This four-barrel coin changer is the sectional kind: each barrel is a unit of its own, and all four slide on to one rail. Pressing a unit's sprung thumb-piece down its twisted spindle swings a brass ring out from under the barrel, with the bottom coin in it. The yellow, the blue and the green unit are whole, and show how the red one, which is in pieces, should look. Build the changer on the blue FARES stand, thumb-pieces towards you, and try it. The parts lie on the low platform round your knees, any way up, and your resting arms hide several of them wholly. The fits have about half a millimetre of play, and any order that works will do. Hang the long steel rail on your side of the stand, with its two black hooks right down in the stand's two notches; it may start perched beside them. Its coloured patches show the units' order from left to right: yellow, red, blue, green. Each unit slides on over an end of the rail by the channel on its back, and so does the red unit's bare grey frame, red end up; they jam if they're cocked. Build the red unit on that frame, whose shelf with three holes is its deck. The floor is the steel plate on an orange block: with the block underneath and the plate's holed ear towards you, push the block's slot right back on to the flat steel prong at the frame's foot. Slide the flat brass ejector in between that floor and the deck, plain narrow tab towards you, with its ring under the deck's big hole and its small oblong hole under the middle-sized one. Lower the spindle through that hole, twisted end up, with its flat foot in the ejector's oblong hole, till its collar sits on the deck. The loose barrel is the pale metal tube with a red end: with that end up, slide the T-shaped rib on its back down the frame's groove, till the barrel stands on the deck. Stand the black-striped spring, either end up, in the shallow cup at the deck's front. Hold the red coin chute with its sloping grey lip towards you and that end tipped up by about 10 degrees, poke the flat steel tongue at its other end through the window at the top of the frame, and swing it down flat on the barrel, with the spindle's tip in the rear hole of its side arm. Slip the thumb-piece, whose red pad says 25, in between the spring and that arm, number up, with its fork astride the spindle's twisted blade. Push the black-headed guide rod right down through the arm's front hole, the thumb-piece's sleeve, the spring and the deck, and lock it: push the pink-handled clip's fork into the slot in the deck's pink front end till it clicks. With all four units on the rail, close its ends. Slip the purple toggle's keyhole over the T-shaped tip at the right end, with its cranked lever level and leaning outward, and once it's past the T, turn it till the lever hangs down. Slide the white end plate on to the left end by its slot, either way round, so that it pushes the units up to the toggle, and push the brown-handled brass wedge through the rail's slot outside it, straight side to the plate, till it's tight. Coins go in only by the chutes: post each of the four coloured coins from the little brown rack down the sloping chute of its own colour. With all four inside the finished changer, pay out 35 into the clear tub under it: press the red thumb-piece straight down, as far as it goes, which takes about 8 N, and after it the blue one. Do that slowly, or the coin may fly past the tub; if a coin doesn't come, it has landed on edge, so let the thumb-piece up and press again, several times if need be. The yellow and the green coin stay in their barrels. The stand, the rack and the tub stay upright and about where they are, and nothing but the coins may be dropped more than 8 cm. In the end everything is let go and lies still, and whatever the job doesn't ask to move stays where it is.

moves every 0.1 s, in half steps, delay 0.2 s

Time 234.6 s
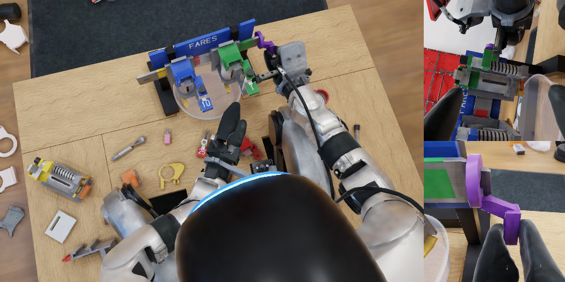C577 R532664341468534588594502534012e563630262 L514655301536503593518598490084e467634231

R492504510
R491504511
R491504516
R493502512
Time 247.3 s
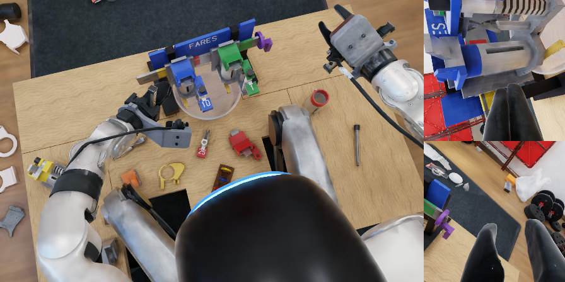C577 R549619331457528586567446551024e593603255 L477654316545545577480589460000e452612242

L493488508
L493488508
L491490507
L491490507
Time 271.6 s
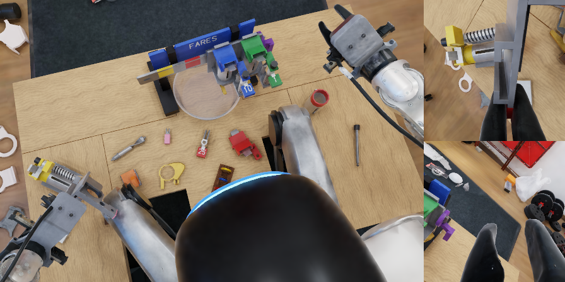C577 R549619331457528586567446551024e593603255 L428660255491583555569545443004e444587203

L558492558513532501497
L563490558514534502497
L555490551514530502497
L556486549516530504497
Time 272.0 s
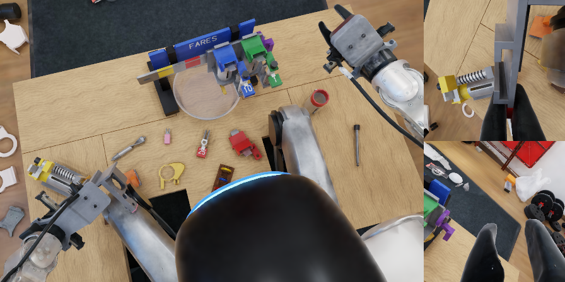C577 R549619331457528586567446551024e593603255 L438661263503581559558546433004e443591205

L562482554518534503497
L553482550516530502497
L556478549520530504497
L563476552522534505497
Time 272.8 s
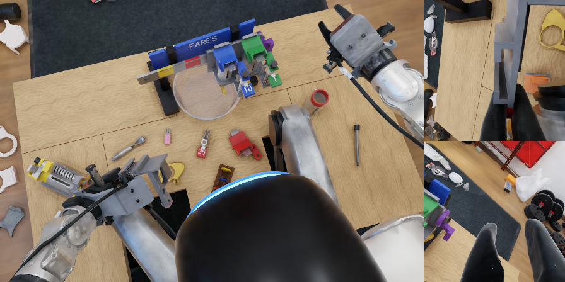C577 R549619331457528586567446551024e593603255 L457660274522573564531558424004e442597210

R475512488494490510518 L551462545527524507497
R450526473488482519518 L558456548531526508497
R453522477491482518510 L552460543528522505497
R449522471490480520500 L548454541530522506497
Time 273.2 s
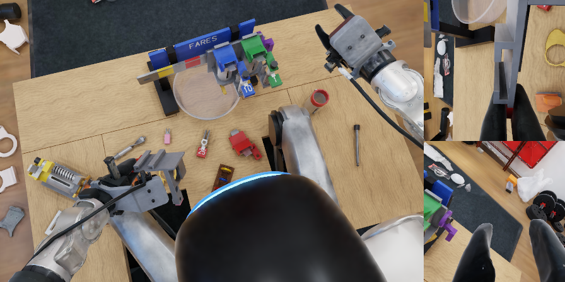C577 R546620330453528583567451555041e593605255 L465657278528568568518566427004e441599212

R440522462486476523500 L553444545536524508497
R454518470489482517500 L546450540530520506497
R449516466490480520500 L544444540534516507497
R439518458488478525500 L547434543539516510497
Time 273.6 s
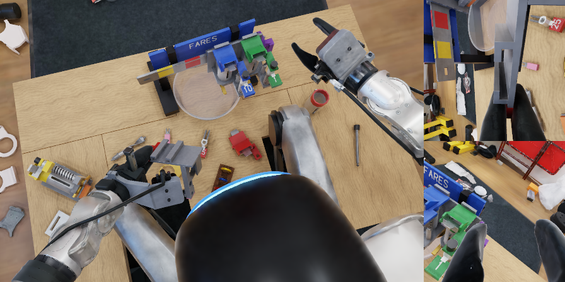C577 R538624325441528575565462565042e592609254 L472653283534560572506575435004e441601214

R452512465490482520500 L541440536534514505497
R453518461488482519500 L533438535536512506497
R448526453487480521500 L531432536540510508497
R452524454489482521500 L532432533536510506497
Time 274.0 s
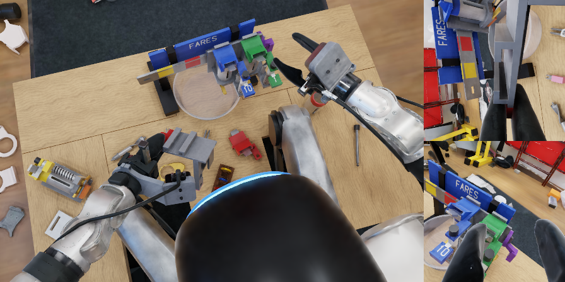C577 R529627319429524566562476575042e590613253 L477646288536549579497585448004e442602216

R457530452489482517500 L527432530536508506497
R457538448487484516500 L523428529536506506497
R455546441486484518500 L525424530540504508497
R456544434486482518500 L519420527540502508497
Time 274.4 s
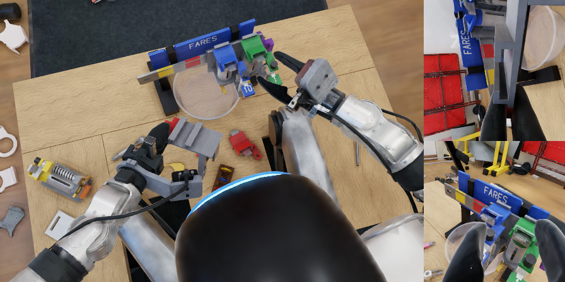C577 R521633311421520558557490581042e588618250 L480639292536538585490592462004e442603217

R455544430487482516500 L516420524540500508497
R456540428487482516500 L512418522540500508497
R454534423487482516500 L510436517531500504497
R455528421487482516500 L512452513522502500497
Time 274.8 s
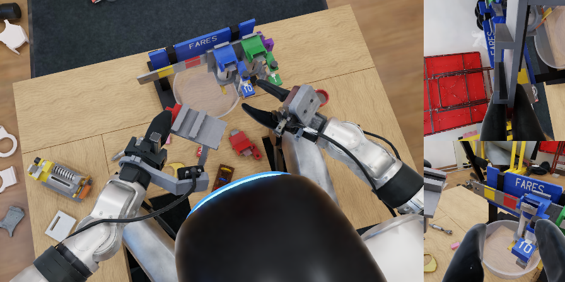C577 R516639302415516551552500586042e585622245 L481631294533527590486596476004e442603218

R456522424489482517500 L511464509516504498497
R467514443492486514500 L512468507513504499497
R471508449493488512500 L510470506512504498497
R473504450494490510500 L510470506512502498497
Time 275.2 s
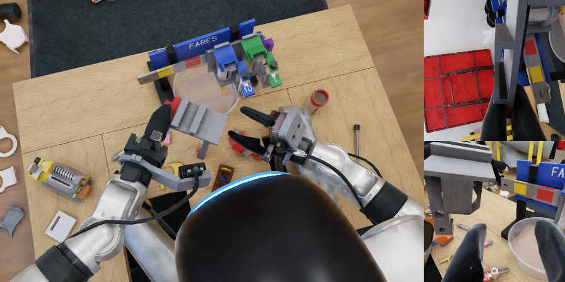C577 R510644291411512543544509589042e583625241 L481629295533524591484597481004e442604218

R473502450494490510500 L510472506512504498497
R475502455494490510500 L510472506512504498497
R479500461494490508500 L510472506510504497497
R482500465494492508500 L508472507510502497497
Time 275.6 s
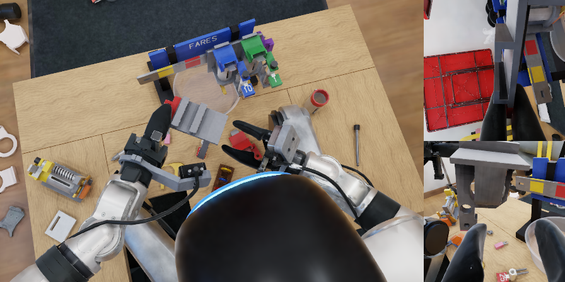C577 R507644285409508540540514590042e581626238 L482629295533523591484597481004e442604218

R483500467495492507500 L508472507510502497497
R483500467494492508500 L508472507510502497497
R482500469495492507500 L510472506512504498497
R482498469495494507500 L510472506512504498497
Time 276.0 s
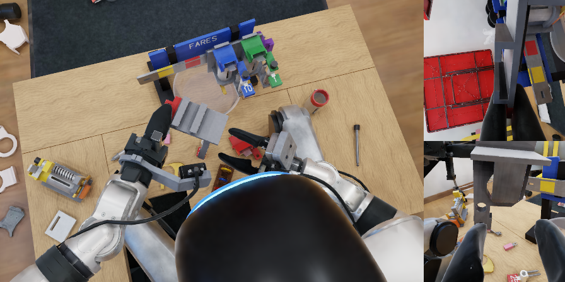C577 R506645282408507537538516591042e581627237 L482629295533523591484597481004e442604218

R485498474495494507500 L509478504510502497497
R487498479496496505500 L507480503507502499497
R490496483496496505500 L507480503507502499497
R490496483497496503500 L507482503507504499497
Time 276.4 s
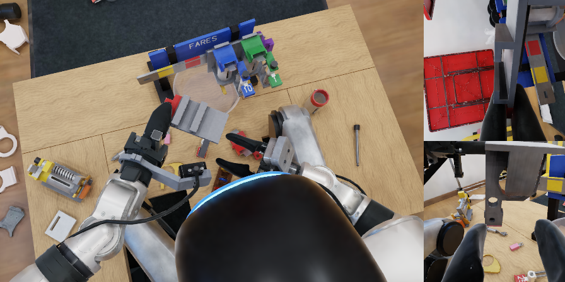C577 R505645281407506536537517591042e580627236 L482627295533522592485597482004e442603218

R490496483497496503500 L507482505507502499497
R490496483496496505500 L505484504507502499497
R490496483497494503500 L505484504507502499497
R490496483497494503500 L505484504507502499497
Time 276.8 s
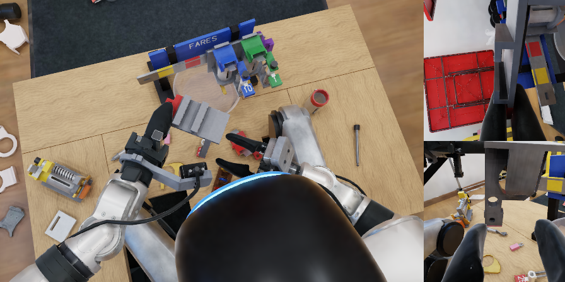C577 R505645281407506537537517591042e580627236 L482627295534522592485597483004e442603218

R490496483497496503500 L504484506507500499497
R489496485498496506500 L505484504507502499497
R489496485498496506500 L505484504507502499497
R489496485496496505500 L505484504507502499497
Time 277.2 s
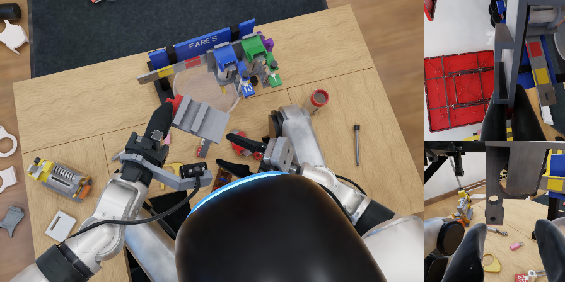C577 R505645280407506536537517591042e580627236 L482627295534521592485597483004e442604218

R490496483497496503500 L502484505506500500497
R490494483497496503500 L503484503
R489494485496496505500 L503484503506502500497
R490496483497494503500 L507484503507502499497
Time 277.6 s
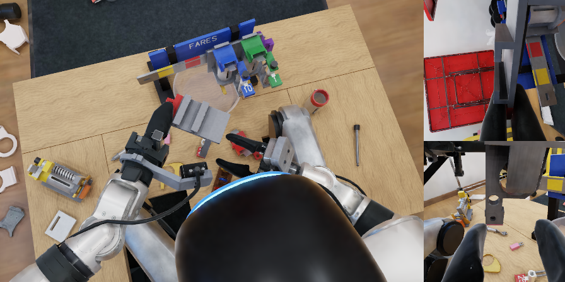C577 R505645281407506537537517591042e580627236 L482627296533522592485597483004e442604218

R490498483497496503500 L507484503507502499497
R490498483497496503500 L505484504507502499497
R489496485496496505500 L507484503507502499497
R489496485496496505500 L506484502507502499497
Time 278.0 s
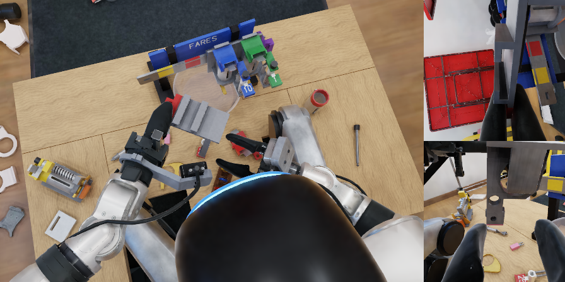C577 R505645280407506537537517591042e580627236 L482627296533521592485597483004e442604218

R490496483496496505500 L505484504507502499497
R490496483497496503500 L507484503505504498497
R489496485497496503500 L505484504505502498497
R489496485496496505500 L503484503
R490496483496496505500 L502484505506500500497
R490496483498496506500 L503486503506500500497
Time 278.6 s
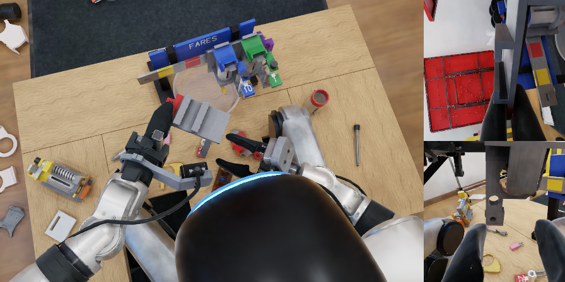C577 R505645280407506537537517591042e580627236 L482627296534521592485597483004e442604218

R489496485498496504500 L505486504506502500497
R489496485497496503500 L507486503505502498497
R490496483497494503500 L507486503505502498497
R490496483497494503500 L506486502505502498497
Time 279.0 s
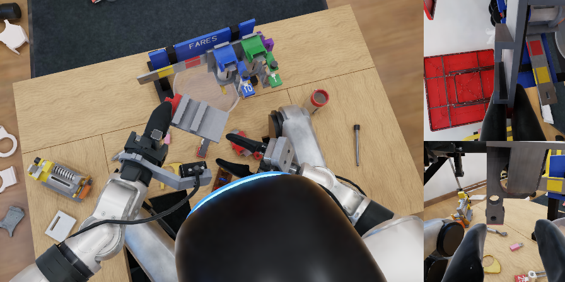C577 R505645281407506537537517591042e580627236 L482627296533521592485597483004e442604218

R489494485498494506500 L507486503505502498497
R489494485498496506500 L507484503505502498497
R489496485496496505500 L506486502507502499497
R489496485497496503500 L507486503507504499497
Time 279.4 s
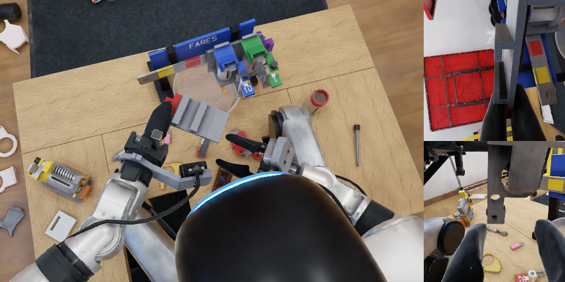C577 R505645280407506536536517592042e580627236 L482627296533521592485597483004e442604218

R491496485497496503500 L507484503507502499497
R489496485497496503500 L506486502
R489494485496496505500 L506486502
R489494485496496505500 L508486501505504498497
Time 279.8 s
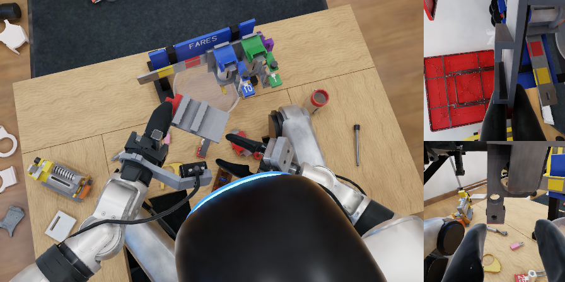C577 R505645280407506536537517591042e580627236 L482627296533521592485597483004e442604218

R490494483498496506500 L508486501
R490494483498496504500 L506486502
R490494483498496504500 L503486503
R489496485496496505500 L502486505
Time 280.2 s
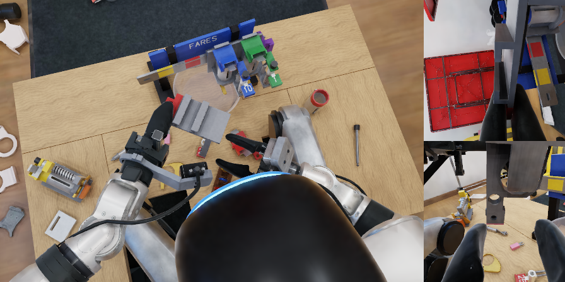C577 R505645280407506536537517591042e580627236 L482627295534521592485597483004e442604218

R489496485496496505500 L502486505
R490496483496496505500 L503486503
R490496483497496503500 L503486503
R490496483497496503500 L503486503
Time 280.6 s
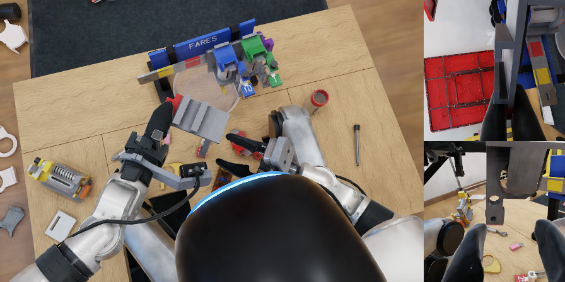C577 R505645280407506537537517591042e580627236 L482627296534521592485597484004e442604218

R489496485496496505500 L503486503
R490496483496496505500 L503486503
R490496483496496505500 L503486503
R490496483497496503500 L503486503
R489496485497496503500 L503488503
R489496485496496505500 L503490503
R490496483496494505500 L503490503
R490496483496494505500 L503490503
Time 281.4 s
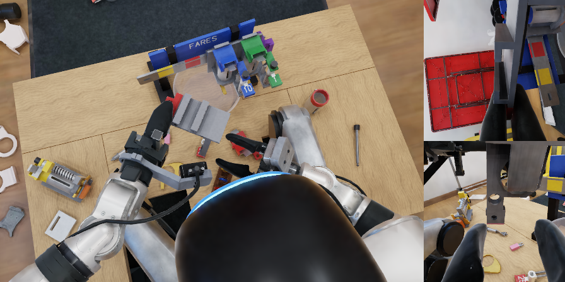C577 R505645280407506537537517591042e580627236 L482626296534520592485598484004e442604218

R491496485498496504500 L504490502
R491496485 L504490502
R491496485 L504492502
R491496485497496503500 L504492502
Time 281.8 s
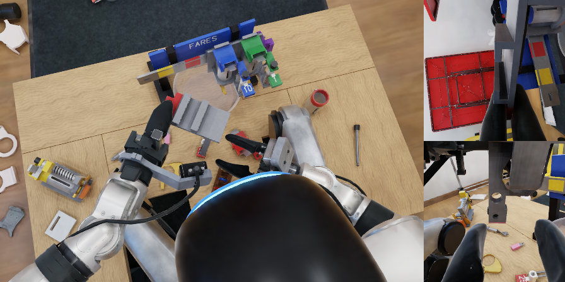C577 R505645280407506536537517591042e580627236 L482626296534520592485598485004e442604218

R491496485497496503500 L504492502
R491496485497496503500 L504492502
R489496485496496505500 L504492502
R489496485496496505500 L504494502
R492496488 L504494502
R494496489 L504494502
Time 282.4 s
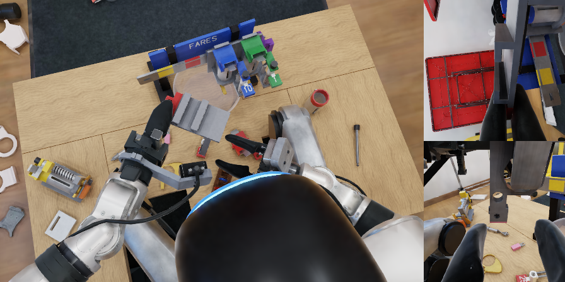C577 R504645280407506536536518592042e580627236 L482626296534520592485598485004e442604218

R492496488 L504494502
R476498490498494506500 L504494502
R463500489497492507500 L502494501
R459506490494492508500 L502494501
R473508487494494504500 L502494501
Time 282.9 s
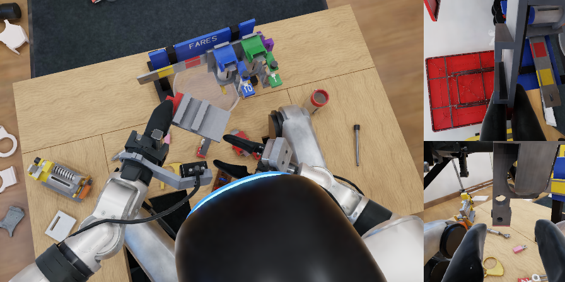C577 R502644280406503535534518592042e579628237 L483626296534519592485598485004e442604218

R477506488495496502500 L502494501
R478502491 L502494501
R476502495 L502494501
R481502492 L502496501
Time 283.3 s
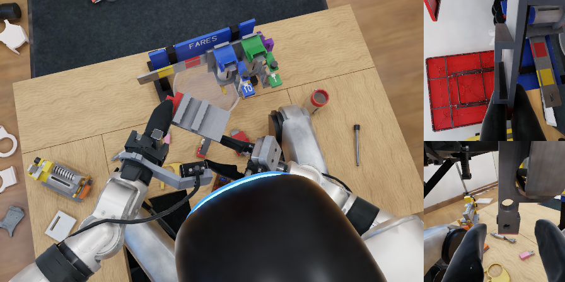C577 R498645280406502533533520592042e576630239 L482626296534519592485598485004e442604218

R481502492
R480502492
R477500493
R481502492
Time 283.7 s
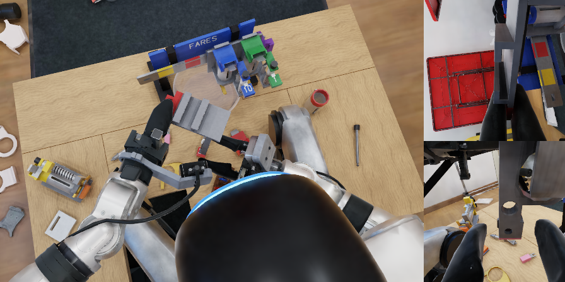C577 R496645281406502533533521592042e574631239 L482625296534519592485598485004e442604218

R487500490
R489500489
R491498490
R491498490
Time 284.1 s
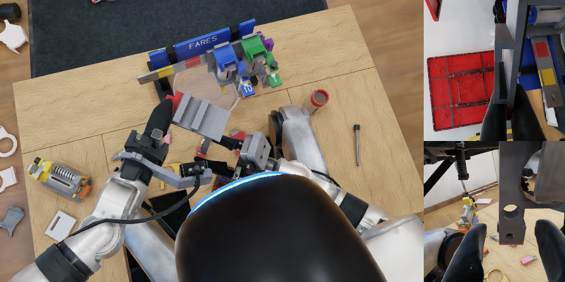C577 R495646281406503534533521592042e573632240 L483625296534519592485598486004e442604218

R492498488
R492498488
R492498488
R492498488
R492498488
R492498488
R492498488
R493498491
R496498494
R497498497
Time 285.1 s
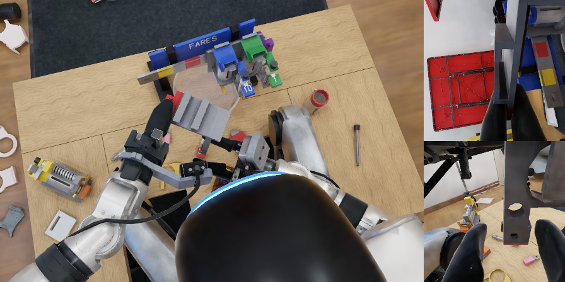C577 R494646280405503532532521592042e573632240 L483625296534519592485598486004e442604218

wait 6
R502498505502500501500
R506498511504502500500
R508500512
R506502511
R504502506
